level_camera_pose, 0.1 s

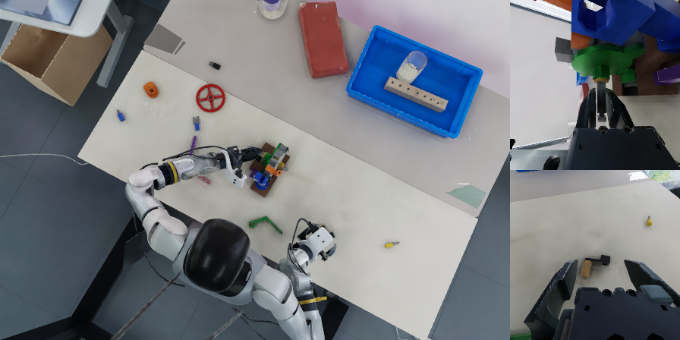R 204 1422 57, 63 62 46, 64 -7 -77, 70. L 11 1391 295, 93 27 27, -20 95 -26, 12. Camera 1468, 0 98 17, 100 0 0
R551855264563562546564493423070 L503848324593527527480595474012

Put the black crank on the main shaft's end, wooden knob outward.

R548856264567564537554492416070 L503847324593525527482595474000
